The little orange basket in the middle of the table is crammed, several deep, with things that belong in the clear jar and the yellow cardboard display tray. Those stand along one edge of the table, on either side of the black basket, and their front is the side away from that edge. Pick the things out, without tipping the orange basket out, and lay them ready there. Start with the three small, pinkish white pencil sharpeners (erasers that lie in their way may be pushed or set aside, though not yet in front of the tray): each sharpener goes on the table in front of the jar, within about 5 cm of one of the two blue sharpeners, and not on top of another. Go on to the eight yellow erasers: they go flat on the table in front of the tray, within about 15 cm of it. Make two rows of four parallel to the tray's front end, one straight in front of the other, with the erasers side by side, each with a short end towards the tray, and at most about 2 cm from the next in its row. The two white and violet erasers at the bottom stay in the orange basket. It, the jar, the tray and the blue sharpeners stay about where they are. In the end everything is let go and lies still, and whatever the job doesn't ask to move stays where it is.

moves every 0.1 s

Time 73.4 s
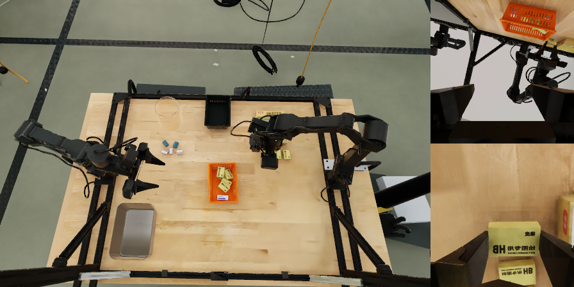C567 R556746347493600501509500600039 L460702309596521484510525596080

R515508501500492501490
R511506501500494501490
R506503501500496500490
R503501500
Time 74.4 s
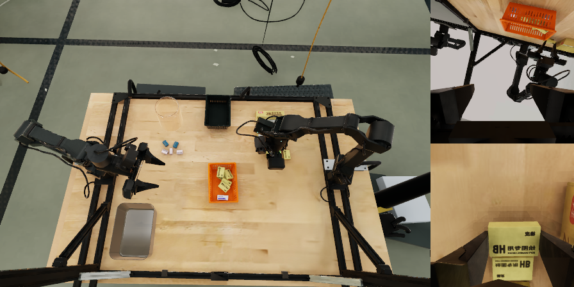C567 R560748347492600500500500600039 L460702309596521484510525596080

R501508500
R501507500
R500505500
R500503500500500500505
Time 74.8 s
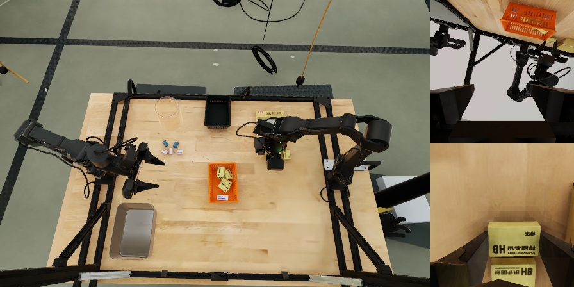C567 R560751347492600500500500600039 L460702309596521484510525596080

R500503500
R500502500500500500514
R501501500499500500506
R502494500
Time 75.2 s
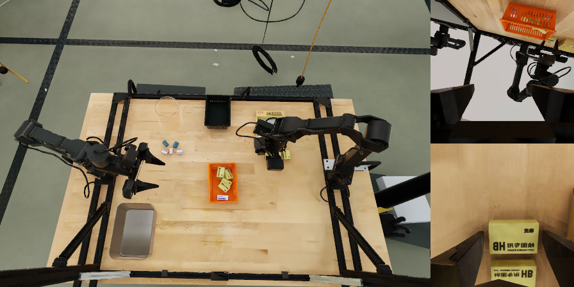C567 R560751347492600500500500600049 L460702309596521484510525596080

R502488500
R501487500500500500494
R501489500500500500495
R500494500
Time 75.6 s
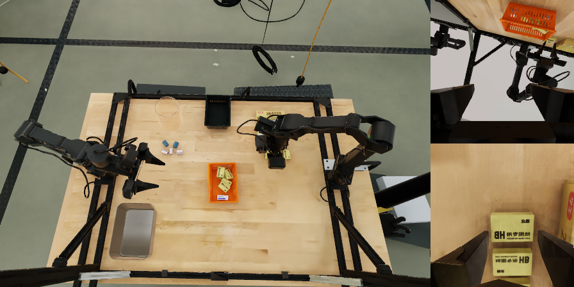C567 R560746347492600499501501600041 L460702309596521484510525596080

hold
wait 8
R498499500
R493498501501496499500
R486494500502491499500
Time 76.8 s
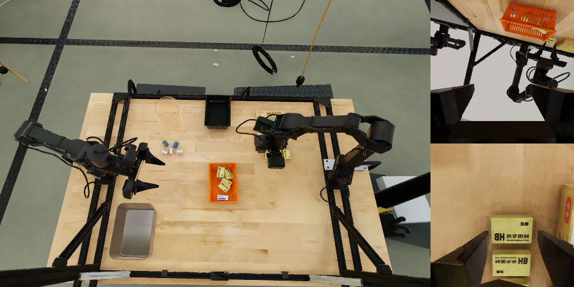C567 R559746347492600499500501600041 L460702309596521484510525596080

R480491500503486499500
R474489499504483498500
R469487498504480497500
R465486496504477497500
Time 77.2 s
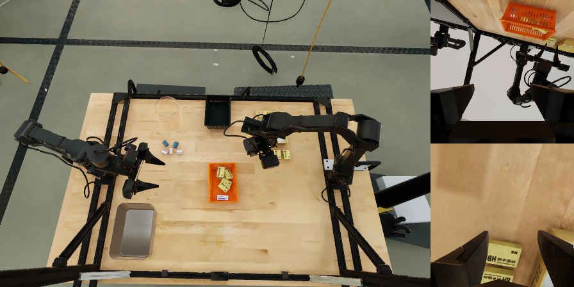C567 R547741347495600502472496596041 L460702309596521484510525596080

R463486494505474497500
R461487491506472497500
R460487488505471496500
R461489485505471496500
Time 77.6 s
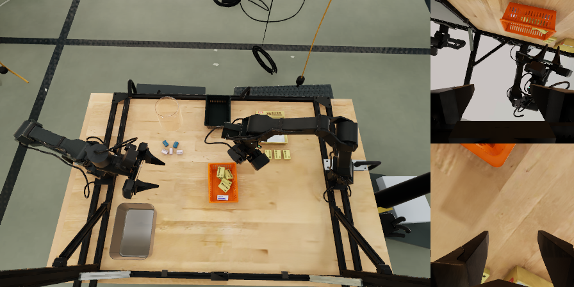C567 R532737343498600507438494578041 L460702309596521484510525596080

R463490483505471496500
R466492481506471496500
R468493479505471495500
R472495479505473495500
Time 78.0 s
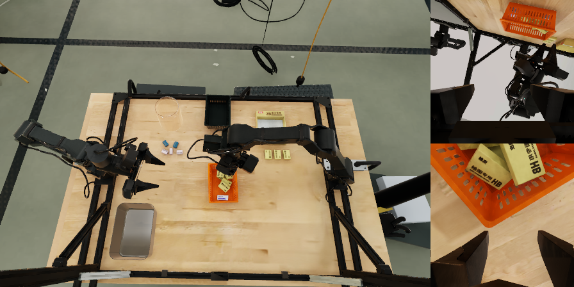C567 R520735336500599512414494551041 L460702309596521484510525596080

R476496479505475496500
R481498480504478496500
R484499482503481497500
R488500486503484497500
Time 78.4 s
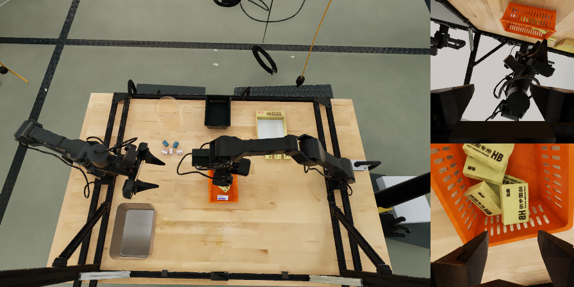C567 R511734328501599517402498518041 L460702309596521484510525596080

R492499490502489498500
R495500494501494499500
R498500498
hold
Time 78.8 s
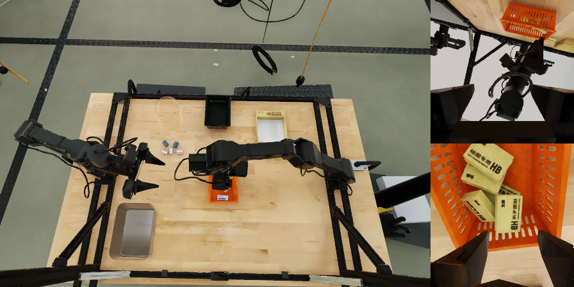C567 R509734326501598518401499510041 L460702309596521484510525596080

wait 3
R500505501497503499500
R501509501494507499500
R501511502494507498500
R501511502496505497500
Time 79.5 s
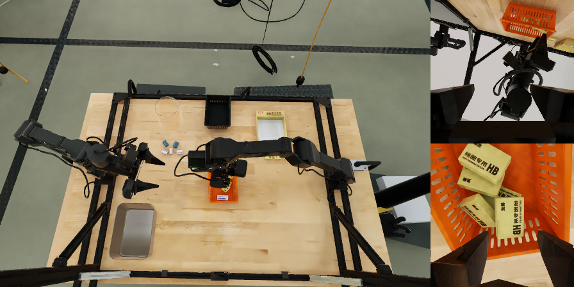C567 R509737326504599513402502518041 L460702309596521484510525596080

R501511501498502497500
R501511501499501496500
R501510502
R500509502
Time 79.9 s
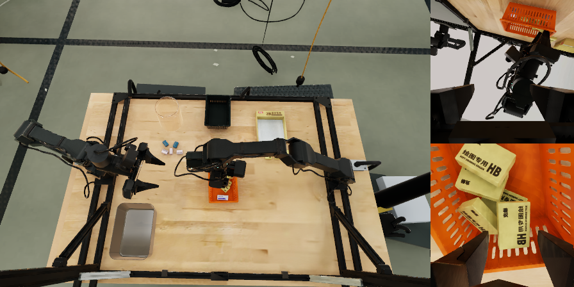C567 R510741327509599511402507519041 L460702309596521484510525596080

R501506500
R499503500
R500501500500500501460
R500500500500500501460
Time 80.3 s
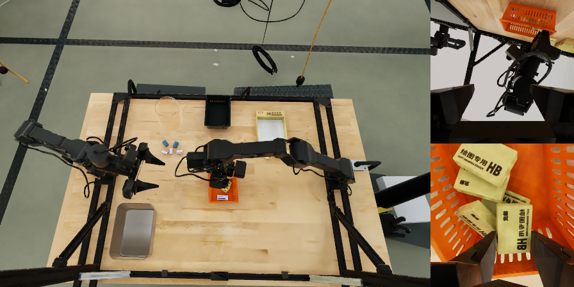C567 R510743327508599511402506519027 L460702309596521484510525596080

R500500500500500500473
R499499500500500500474
R500499500500500500474
R500500500500500500474
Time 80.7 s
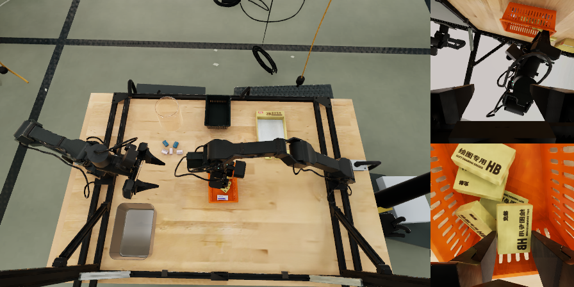C567 R510743327508599511402506519027 L460702309596521484510525596080

R501495500
R501488500
R501491500
R500490500500500502490
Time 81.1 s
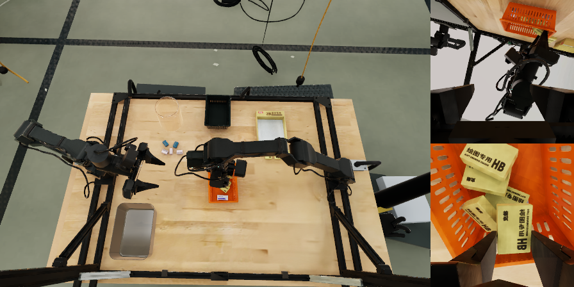C567 R510740327508599511402506519027 L460702309596521484510525596080

R500487500500500503490
R500484500500500504490
R500484500500500504490
R500487500500500503490
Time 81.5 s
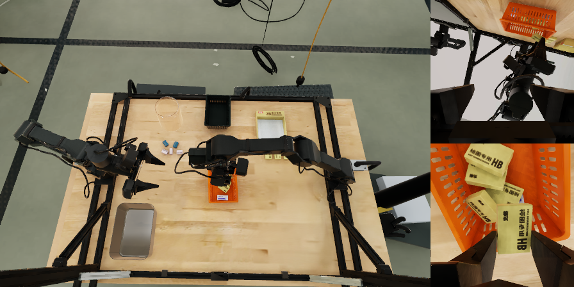C567 R510734327504599511402502519027 L460702309596521484510525596080

R500487500500500503490
R500486501500500504490
R500484500500500504490
R500485500500500504490
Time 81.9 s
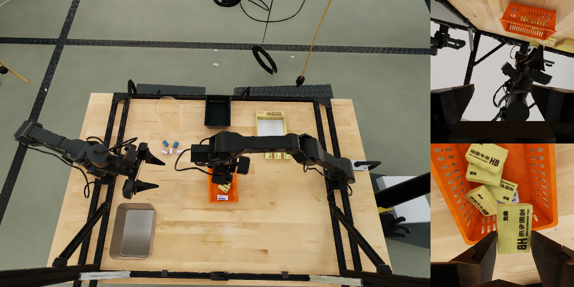C567 R510728327498599511402496519027 L460702309596521484510525596080

R500485501500500504490
R501485500500501504490
R501488500500501503490
R500494500
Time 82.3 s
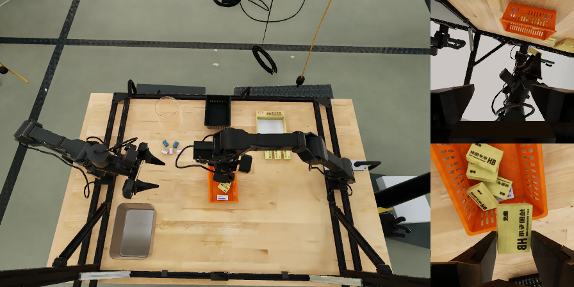C567 R510723327494599511402492519027 L460702309596521484510525596080

R500498500
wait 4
R500500501
R502502505500499500490
R506506510499498499490
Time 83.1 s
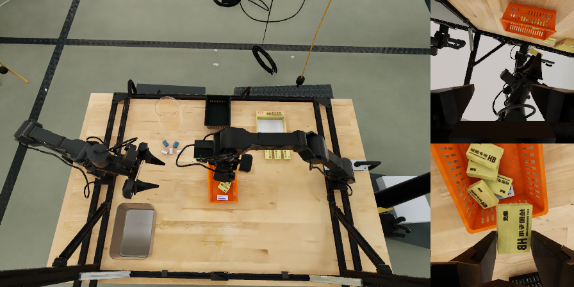C567 R511723328494599511402492519027 L460702309596521484510525596080

R510509515499497498490
R513511518499496498490
R517514520498496498490
R522517521498495498490
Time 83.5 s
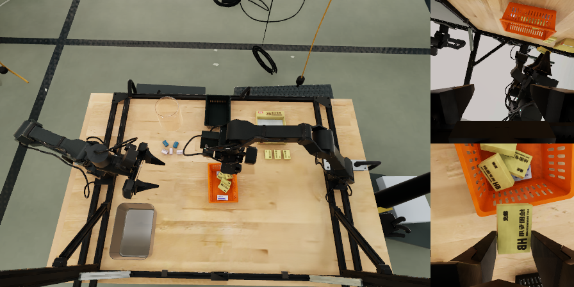C567 R517728336496600509401495514027 L460702309596521484510525596080

R526519523498495498490
R529521522498495497490
R532521521497495498490
R534522518497495498490
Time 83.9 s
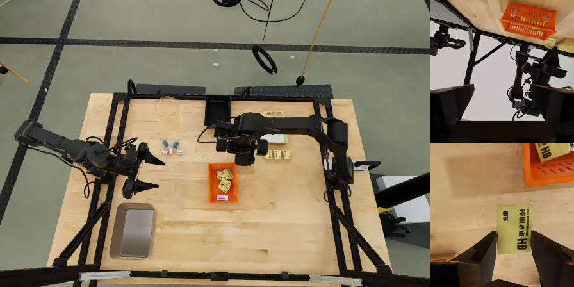C567 R528735343498600505400498508027 L460702309596521484510525596080

R535522515497495499490
R535521512498495499490
R533520509498495499490
R530518507498496499490
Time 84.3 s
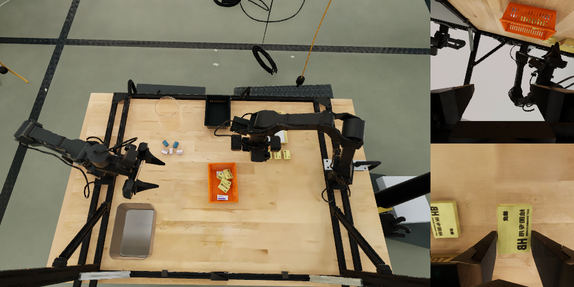C567 R542742348499600501400499502027 L460702309596521484510525596080

R525514504498497500490
R519510502
R511506501499499500490
R505503500
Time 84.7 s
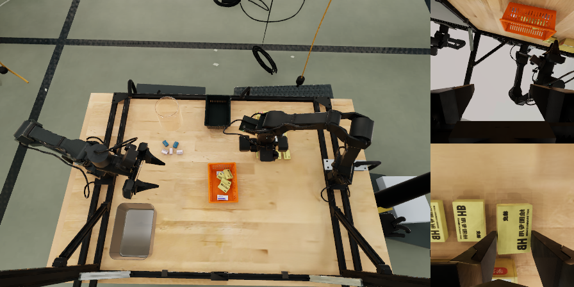C567 R550747349499600499400499499027 L460702309596521484510525596080

hold
hold
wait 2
R500505500
R499510500
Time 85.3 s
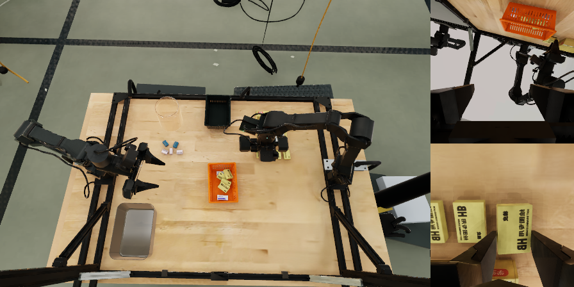C567 R550748349499600499400499499027 L460702309596521484510525596080

R500511500
R500506500500499500505
R500503501
R500501500500500500514
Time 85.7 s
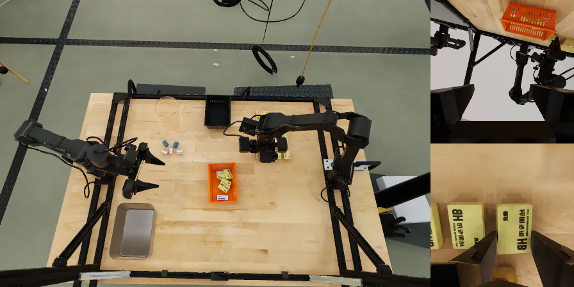C567 R550750349499600499400499498029 L460702309596521484510525596080

R500501500500501500506
R500494500
R501488500
R500484500500500500516
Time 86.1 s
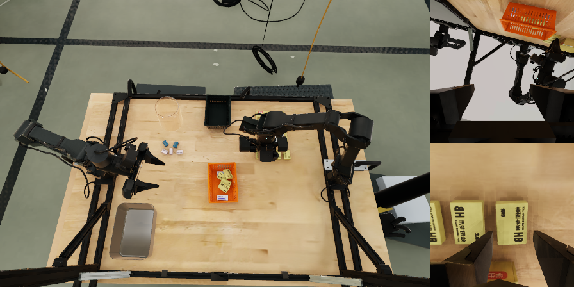C567 R550747349499600499400499499036 L460702309596521484510525596080

R500485500500499500516
R500485501500500500510
R500486500
R501491499
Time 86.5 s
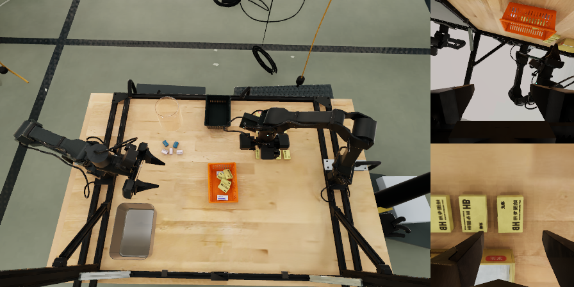C567 R550742349499600499400499499049 L460702309596521484510525596080

R500497500
hold
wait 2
R498499499
R493498497501502500500
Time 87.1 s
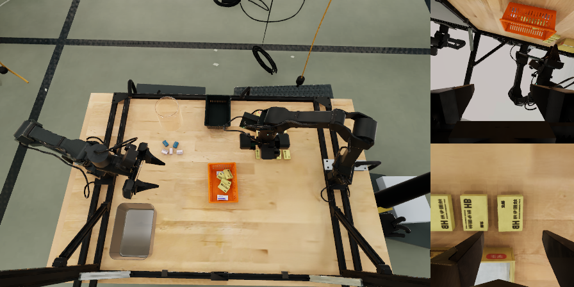C567 R549741349499600499400499499049 L460702309596521484510525596080

R486495495501505499500
R480493492502508499500
R475491489503510499500
R472491484503512498500
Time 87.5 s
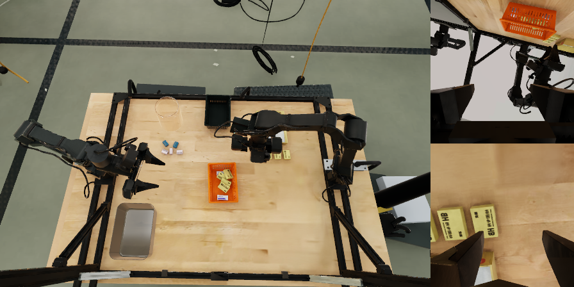C567 R541739345501600502401500510049 L460702309596521484510525596080

R468491480503513499500
R466491476504514500500
R466491471505515500500
R467491468505515501500
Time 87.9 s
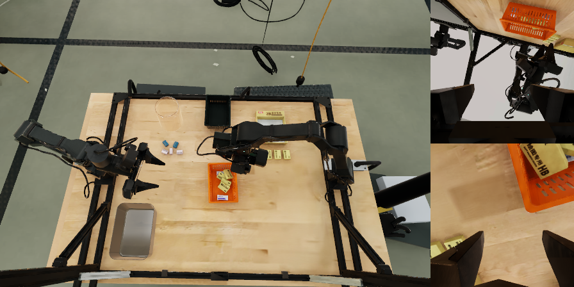C567 R528736337502600508404500527049 L460702309596521484510525596080

R469492465505515502500
R473494463505515502500
R477496463504515503500
R481496464504513503500
